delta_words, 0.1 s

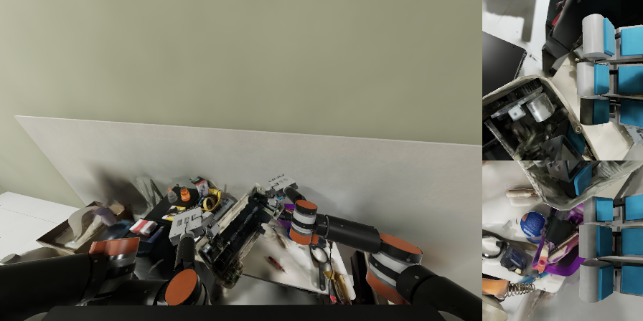R 206 567 524, 34 92 -20, -42 -4 -91, 0, tips -100 -74 130, -83 -86 116, -50 -88 92, -26 -103 86. L -144 551 340, 19 98 -12, -76 22 62, 0, tips -97 74 130, -80 84 110, -49 88 90, -24 103 80. Base. Camera 755, 0 50 87, 100 0 0

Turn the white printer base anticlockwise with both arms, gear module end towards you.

R right 0t501501501i499499501m500500500r500500500 L right 1 up 1 tipaway 0t499501499i500500501m500500500r500500499 B502492512
